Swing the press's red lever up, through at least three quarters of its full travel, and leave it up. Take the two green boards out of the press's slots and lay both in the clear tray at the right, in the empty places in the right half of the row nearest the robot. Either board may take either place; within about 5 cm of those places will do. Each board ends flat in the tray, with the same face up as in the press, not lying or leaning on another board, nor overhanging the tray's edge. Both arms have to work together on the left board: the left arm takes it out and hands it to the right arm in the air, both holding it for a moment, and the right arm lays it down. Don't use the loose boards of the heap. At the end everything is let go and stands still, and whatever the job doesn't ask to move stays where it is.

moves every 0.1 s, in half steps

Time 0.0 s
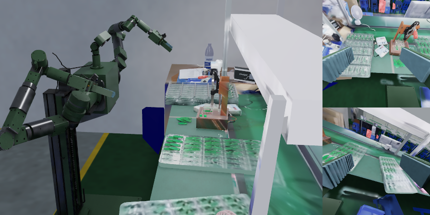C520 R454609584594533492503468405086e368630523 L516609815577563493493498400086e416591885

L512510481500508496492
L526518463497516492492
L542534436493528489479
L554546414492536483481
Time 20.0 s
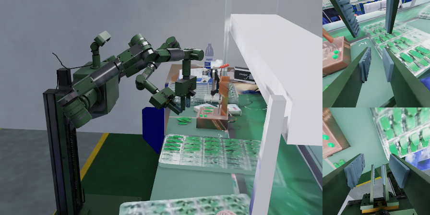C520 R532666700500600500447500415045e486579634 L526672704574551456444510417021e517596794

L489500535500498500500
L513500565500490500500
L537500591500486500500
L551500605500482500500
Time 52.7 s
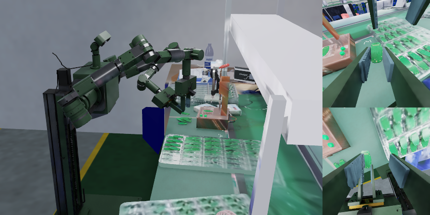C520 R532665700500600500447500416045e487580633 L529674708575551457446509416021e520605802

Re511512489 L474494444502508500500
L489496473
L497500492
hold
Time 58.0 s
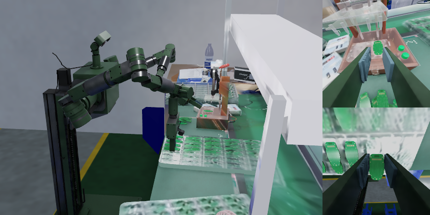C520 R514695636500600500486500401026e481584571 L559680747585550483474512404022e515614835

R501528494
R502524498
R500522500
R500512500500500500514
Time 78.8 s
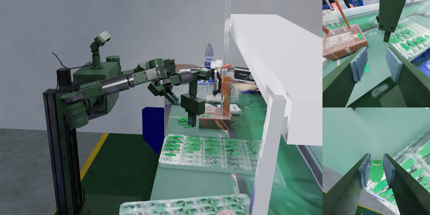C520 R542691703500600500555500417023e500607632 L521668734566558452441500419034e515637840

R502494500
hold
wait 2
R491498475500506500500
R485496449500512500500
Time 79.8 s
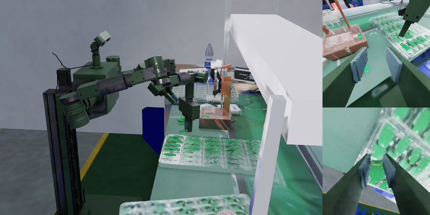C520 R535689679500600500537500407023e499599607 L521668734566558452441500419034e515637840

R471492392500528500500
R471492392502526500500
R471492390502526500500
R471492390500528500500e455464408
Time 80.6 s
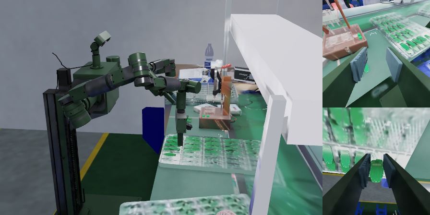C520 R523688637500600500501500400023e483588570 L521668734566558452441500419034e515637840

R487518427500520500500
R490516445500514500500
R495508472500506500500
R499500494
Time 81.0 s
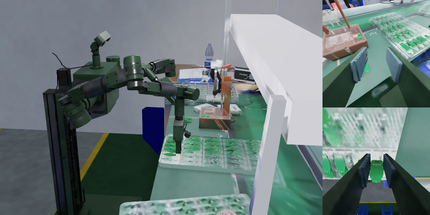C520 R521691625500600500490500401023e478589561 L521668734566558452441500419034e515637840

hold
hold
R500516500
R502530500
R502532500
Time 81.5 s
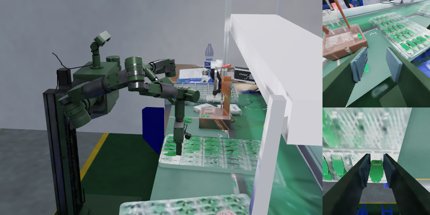C520 R521694625500600500490500401023e479590561 L521668734566558452441500419034e515637840

R500528500
R500524500
R500522500
R500514500500500500514
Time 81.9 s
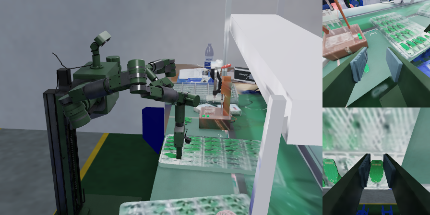C520 R522699625500600500490500401027e480593561 L521668734566558452441500419034e515637840

R500504500500500500510
hold
hold
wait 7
R500472500
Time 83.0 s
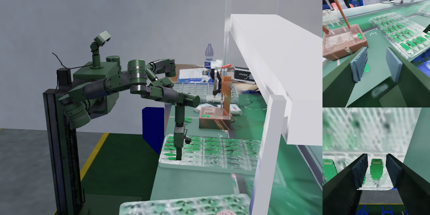C520 R521699625500600500490500401033e480592561 L521668734566558452441500419034e515637840

R500444500
R502412502
R500392500
R502408500
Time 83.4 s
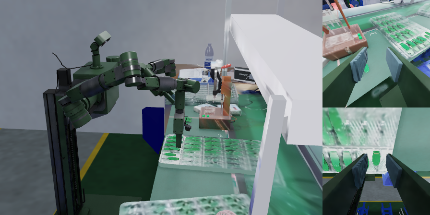C520 R521681625500600500490500401033e475585561 L521668734566558452441500419034e515637840

R502434500
R500468502
R500492500
hold
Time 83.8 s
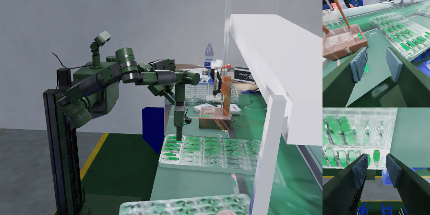C520 R521675625500600500490500401033e473582561 L521668734566558452441500419034e515637840

hold
hold
hold
hold
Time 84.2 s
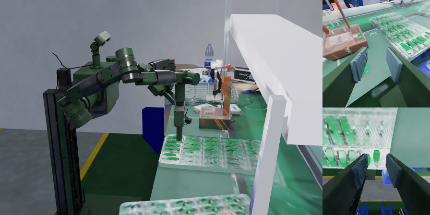C520 R521675625500600500490500401033e473582561 L521668734566558452441500419034e515637840

hold
hold
hold
hold
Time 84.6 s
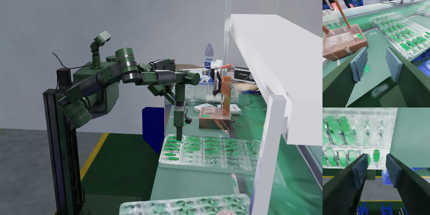C520 R521675625500600500490500401033e473582561 L521668734566558452441500419034e515637840

hold
hold
hold
hold
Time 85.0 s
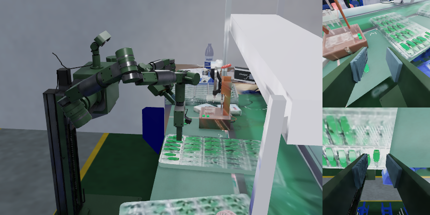C520 R521675625500600500490500401033e473582561 L521668734566558452441500419034e515637840

done
